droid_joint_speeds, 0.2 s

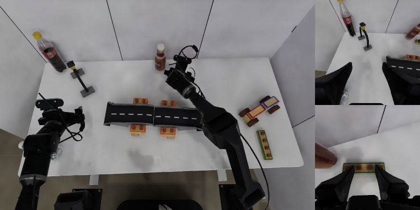R joints 29 137 -118 -40 53 67, 555 -117 36, 60 -22 -77, -34 -94 0, 55. L joints 5 56 -45 2 33 -2, 302 334 192, 74 7 -66, 8 -100 -1, 79. Camera 2 13 852, 43 -1 -90, -2 -100 0

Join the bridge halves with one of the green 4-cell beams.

[-0.01, 0.05, -0.03, -0.01, -0.03, 0.01, 0.44, -0.03, -0.01, 0.00, 0.04, 0.00, -0.05, 0.20]
